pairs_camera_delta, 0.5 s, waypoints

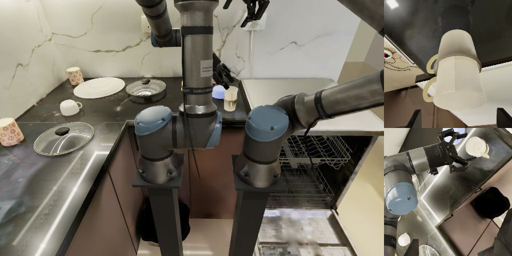R 137 -362 728, -38 50 78, 59 78 -22, 87. L 188 -206 1074, 65 74 15, 41 -52 75, 87. Camera 579, -3 -82 -57

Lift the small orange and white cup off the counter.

R: position x=+0 y=+0 z=+0 grip=+1 | L: position x=-108 y=-41 z=+131 rotation rx=+17.6 ry=+1.2 rz=+22.1 grip=+1
